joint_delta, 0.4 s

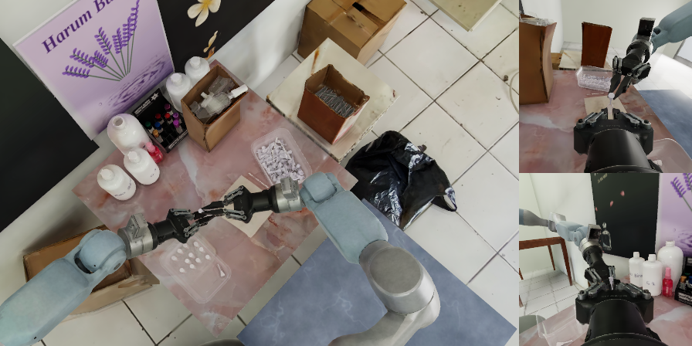R joints -151 -18 80 75 93 34 -65, 473 -275 161, 32 93 -17, 94 -34 -9, 9. L joints -17 -79 70 -75 -78 15 18, 469 -289 103, 2 -86 -51, -98 -11 16, 12. Camera 213 -298 1233, 26 -13 -96, -44 -90 0

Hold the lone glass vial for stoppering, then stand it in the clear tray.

R494497497494499504502491 L500500500500500500500488
